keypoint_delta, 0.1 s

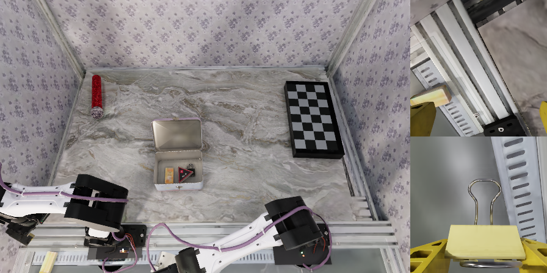R -53 900 57, -8 100 3, 27 -1 96, 51. L -504 843 198, -15 99 7, 44 0 90, 84. Camera 952, -1 86 51, 100 1 0

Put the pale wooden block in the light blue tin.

R500500500502500507498500493 L509513468497496512499503501
